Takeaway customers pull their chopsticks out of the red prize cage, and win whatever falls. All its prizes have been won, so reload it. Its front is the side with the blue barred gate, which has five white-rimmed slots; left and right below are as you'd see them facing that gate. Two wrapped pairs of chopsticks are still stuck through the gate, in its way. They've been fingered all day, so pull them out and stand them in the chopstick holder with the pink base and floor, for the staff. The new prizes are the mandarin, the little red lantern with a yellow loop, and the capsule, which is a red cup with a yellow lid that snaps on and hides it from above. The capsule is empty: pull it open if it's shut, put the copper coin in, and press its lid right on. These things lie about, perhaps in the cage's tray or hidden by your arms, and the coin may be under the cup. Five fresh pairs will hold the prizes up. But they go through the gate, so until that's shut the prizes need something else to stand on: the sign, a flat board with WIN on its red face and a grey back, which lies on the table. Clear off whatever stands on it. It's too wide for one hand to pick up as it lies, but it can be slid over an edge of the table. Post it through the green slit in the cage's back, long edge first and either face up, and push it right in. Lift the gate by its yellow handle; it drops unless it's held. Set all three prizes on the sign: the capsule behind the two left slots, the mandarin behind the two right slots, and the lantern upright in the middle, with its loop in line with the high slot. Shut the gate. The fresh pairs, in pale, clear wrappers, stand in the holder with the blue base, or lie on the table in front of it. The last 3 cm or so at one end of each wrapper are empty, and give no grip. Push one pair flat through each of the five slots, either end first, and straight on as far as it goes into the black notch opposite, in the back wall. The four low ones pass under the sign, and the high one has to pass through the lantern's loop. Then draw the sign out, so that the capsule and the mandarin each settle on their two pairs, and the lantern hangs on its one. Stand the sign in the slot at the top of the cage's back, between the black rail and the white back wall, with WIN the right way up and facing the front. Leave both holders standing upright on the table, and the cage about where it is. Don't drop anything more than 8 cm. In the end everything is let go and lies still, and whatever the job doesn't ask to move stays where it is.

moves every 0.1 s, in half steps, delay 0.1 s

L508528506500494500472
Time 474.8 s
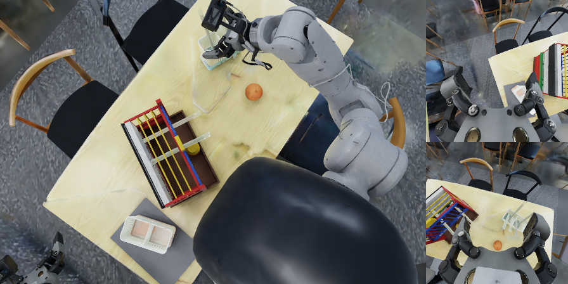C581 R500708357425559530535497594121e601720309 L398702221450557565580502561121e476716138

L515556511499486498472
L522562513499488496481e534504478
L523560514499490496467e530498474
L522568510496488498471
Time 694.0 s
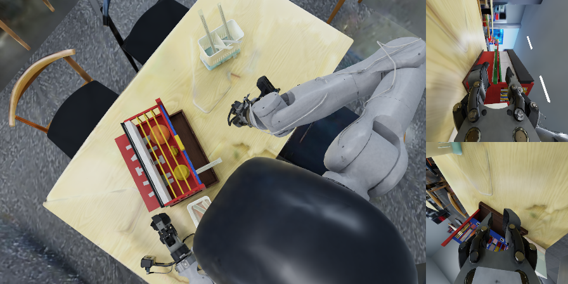C581 R521765321463588530568548444021e616686327 L457770236441501581500400501033e543718150

R512492532533484495500
R509490529534486494500
R507488526534486494500
R503488519533484495500
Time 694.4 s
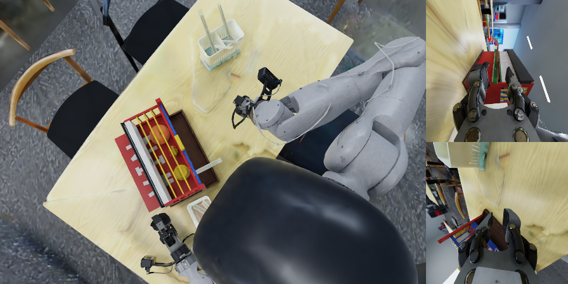C581 R523763328462580547574556462021e616686326 L457770236441501581500400501033e543718150

R503488519533486495500
R503490519533486495500
R503490519533486495500
R506492522534486494500
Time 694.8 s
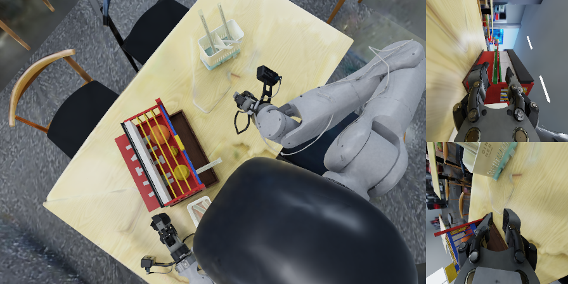C581 R523759334458565563578561489021e616689325 L457770236441501581500400501033e543718150

R503492521533488492500
R503494521533490492500
R501492523534490494500
R503494524536490493500
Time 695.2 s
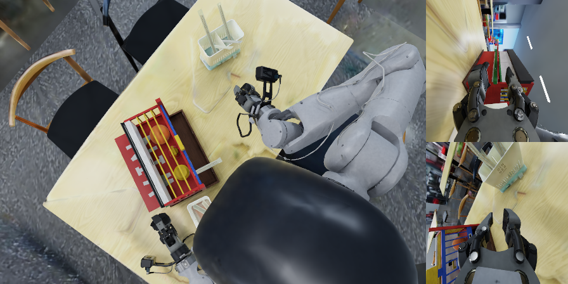C581 R523756339455549574581558511021e616691324 L457770236441501581500400501033e543718150

R503496524535490491500
R501498523535492491500e506526482
R501496526536492490500e506530479
R503502524535494491500
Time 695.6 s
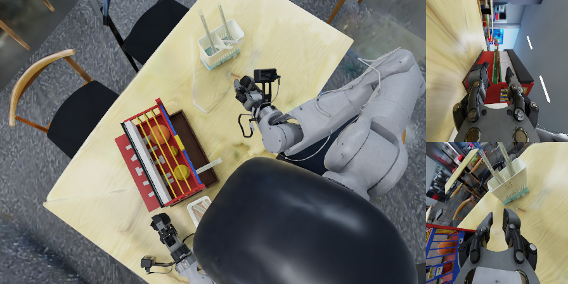C581 R523754345452530582582548531021e616695322 L457770236441501581500400501033e543718150

R503502524535494491500
R501502526536496490500
R500500527536496490500
R498500528536496490500e497530479
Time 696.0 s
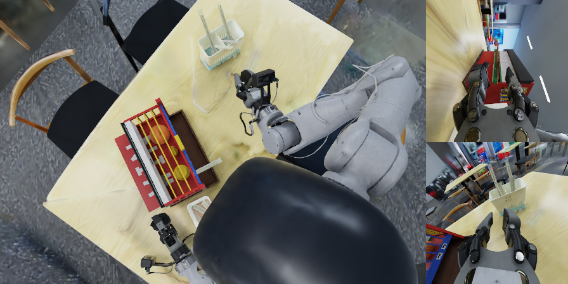C581 R523753350450511586583532545021e615700320 L457770236441501581500400501033e543718150

R498500528537496491500e500532476
R504506529535498491500
R502506527536498490500
R498500528537498491500
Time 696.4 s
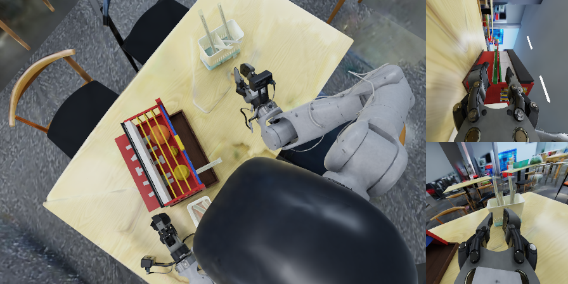C581 R523752356447491584583514554021e614705316 L457770236441501581500400501033e543718150

R494504527526498493500e493526482
R491508523513500497500e499522480
R494510518506502498500
R495508512
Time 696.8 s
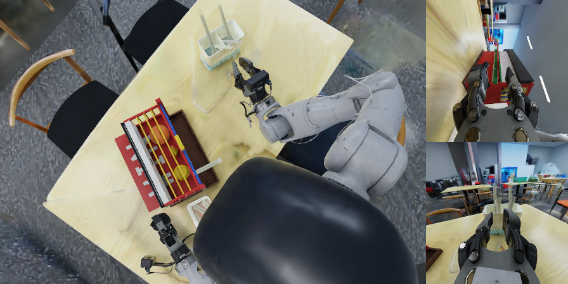C581 R521753360446482582583504556021e612709315 L457770236441501581500400501033e543718150

R494504511504500499500
R494502508e499514487
R494504508504498499500e501514483
R498506510
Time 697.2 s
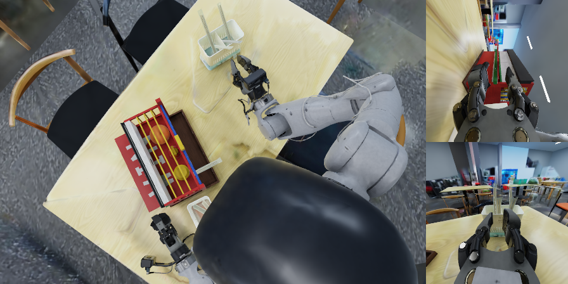C581 R520753363445480581582502557021e612710313 L457770236441501581500400501033e543718150

R499508508
R498504504
hold
hold
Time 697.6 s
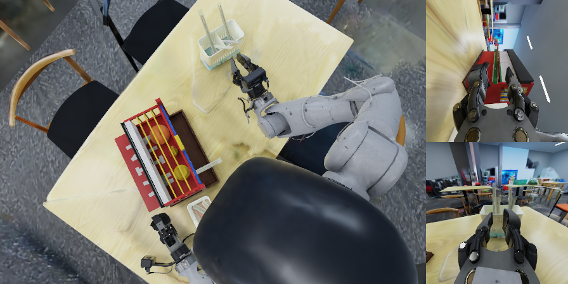C581 R520754364445480581583501556021e611711313 L457770236441501581500400501033e543718150

hold
R488496513503500500500
R481494524
R480492526
R483496520501500502500
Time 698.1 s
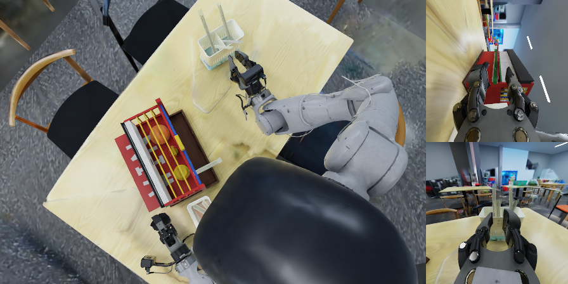C581 R518754367445479581583500556021e610712313 L457770236441501581500400501033e543718150

R486496517e492512494
R491498514e495510491
R495498512
R494500508
